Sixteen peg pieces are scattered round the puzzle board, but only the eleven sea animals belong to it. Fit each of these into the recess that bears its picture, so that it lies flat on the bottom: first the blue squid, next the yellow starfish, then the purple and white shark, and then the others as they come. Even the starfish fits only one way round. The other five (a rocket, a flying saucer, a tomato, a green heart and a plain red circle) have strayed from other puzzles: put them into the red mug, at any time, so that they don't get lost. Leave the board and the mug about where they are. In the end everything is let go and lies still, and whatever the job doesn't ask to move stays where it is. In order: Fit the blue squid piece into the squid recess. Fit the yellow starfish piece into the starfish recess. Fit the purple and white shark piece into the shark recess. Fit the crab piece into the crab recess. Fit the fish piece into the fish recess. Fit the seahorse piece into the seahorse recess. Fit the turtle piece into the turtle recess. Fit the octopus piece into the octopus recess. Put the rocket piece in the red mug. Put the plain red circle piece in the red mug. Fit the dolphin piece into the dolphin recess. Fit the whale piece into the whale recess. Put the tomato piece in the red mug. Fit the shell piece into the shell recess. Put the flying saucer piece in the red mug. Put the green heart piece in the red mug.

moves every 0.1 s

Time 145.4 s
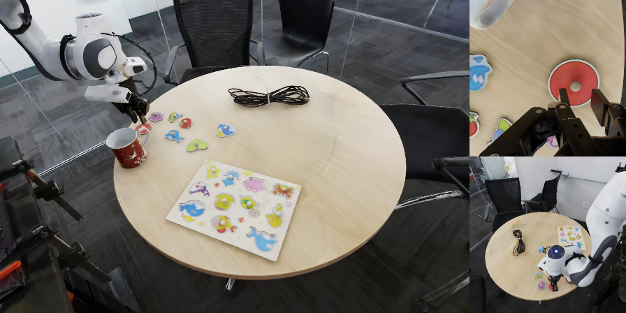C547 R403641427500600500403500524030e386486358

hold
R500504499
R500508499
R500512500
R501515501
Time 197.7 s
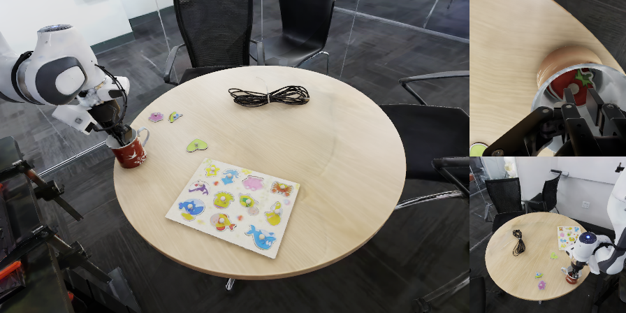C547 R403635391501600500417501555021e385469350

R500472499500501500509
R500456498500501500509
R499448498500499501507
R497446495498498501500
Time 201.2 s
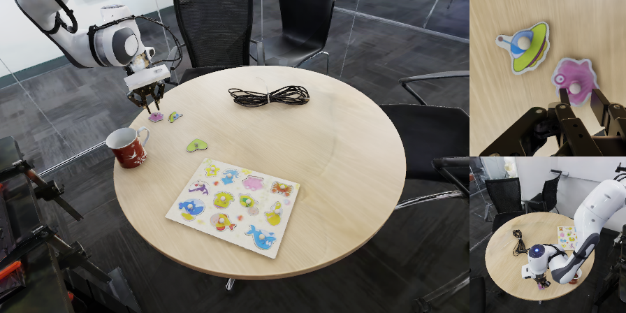C547 R411642444500600499414499448030e395501356

R501515499
R501514501
R502512502
R502508503
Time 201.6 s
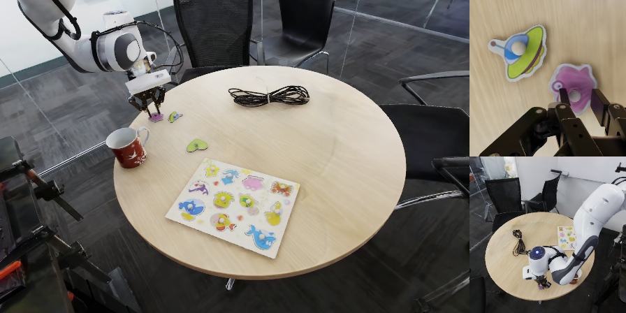C547 R411646443499600499414499449030e395504356

R502505503
R502503503
R501502503
R501502502
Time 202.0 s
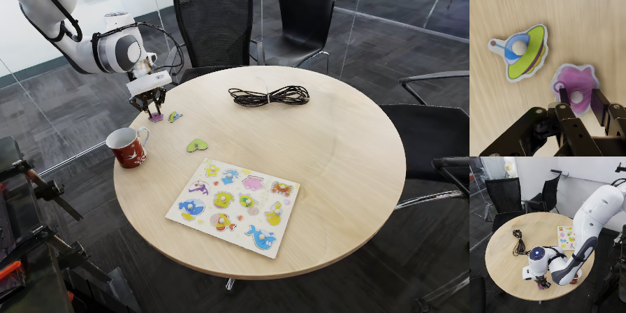C547 R411647444499600499414499449030e395505357

R501502502
R502501501
hold
R501500500500500500470
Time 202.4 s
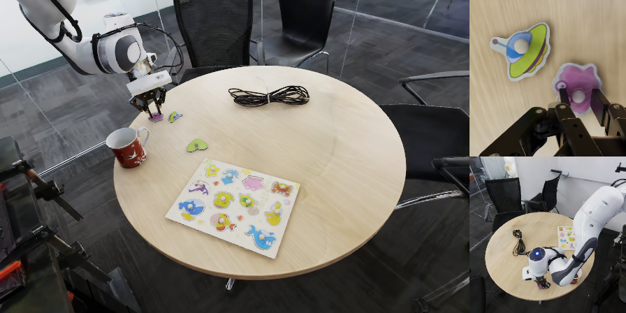C547 R412647444500600500415500448030e394505357

R500500500500500500470
R500500500500500500473
R500500500500500500484
R500496500500500500488
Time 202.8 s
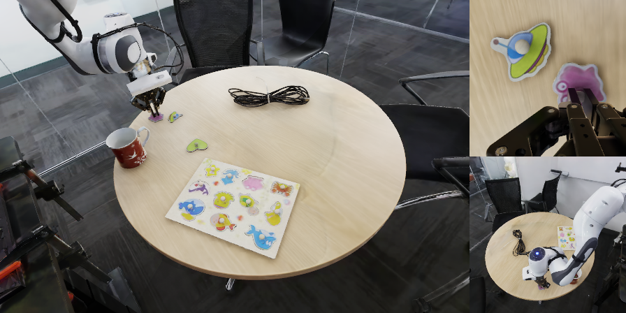C547 R412647444500600500415500448012e394505357

R500492500500500500488
R500476499500501500488
R500461498
R508454488500509500490
R514452475499517501490
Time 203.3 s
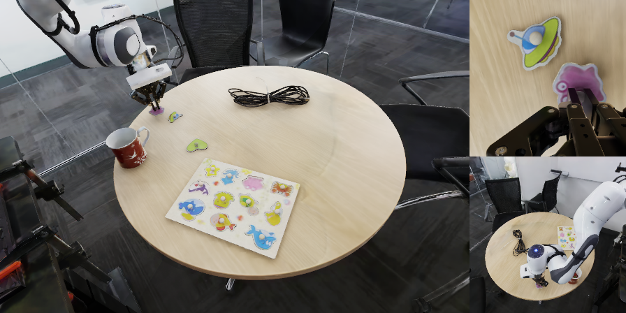C547 R414641447502600502413503450012e395501356

R529464451498533501490
R543475433498545502490
R552485420498555502490
R555489414499560502490
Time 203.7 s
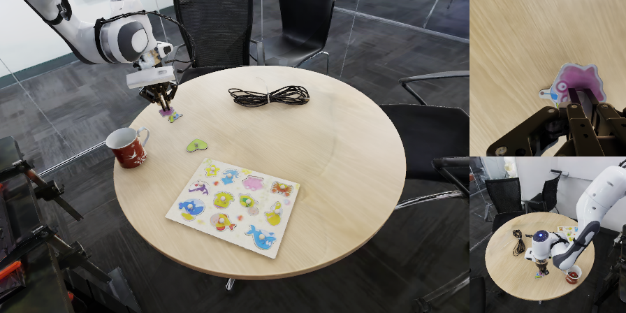C547 R430636433503600501401503490012e399491352

R554489414499563501490
R552488416499564501490
R549487419499564501490
R549486421499564502490
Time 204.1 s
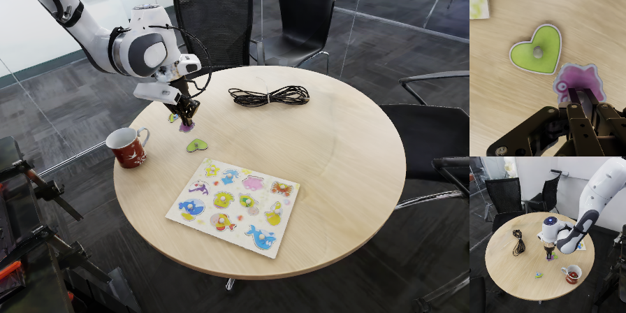C547 R452636411504600498414505550012e404486347

R549487422499565502490
R550488423500565502490
R550490424500565502490
R549492425499564502490
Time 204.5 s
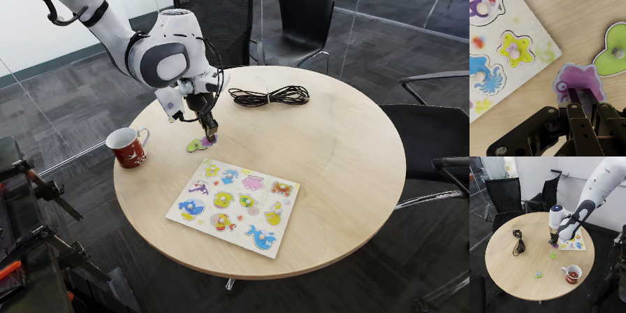C547 R472635389504600496461505592012e409484342

R548496426499565503490
R548501427499565504490
R549508431500564505490
R552515434500564505490
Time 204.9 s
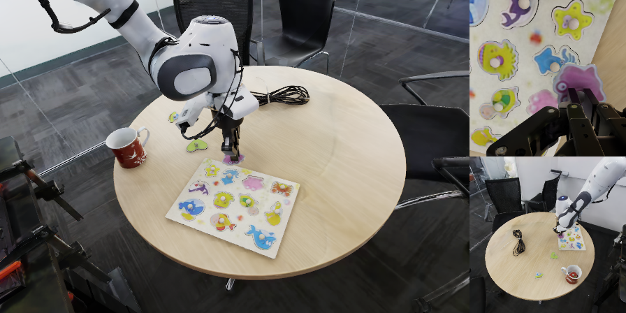C547 R488633370502600494515505599012e414485337

R545522446501555505490
R537527456501547505490
R521527475501532505490
R509525489501521505490
